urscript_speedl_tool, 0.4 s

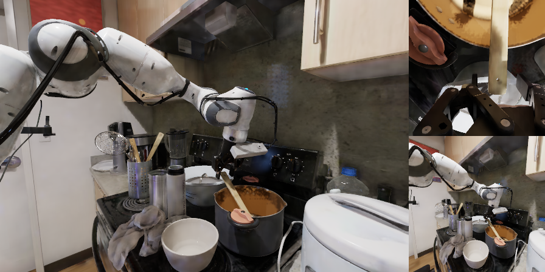R 82 245 714, -15 94 30, -89 0 -46, 61. Camera 409, 0 12 99, 100 0 0

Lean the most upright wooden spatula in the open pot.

speedl(in_tool([0.002, 0.000, -0.030, 0.00, 0.02, 0.01]), a=5)
rq_move(52)
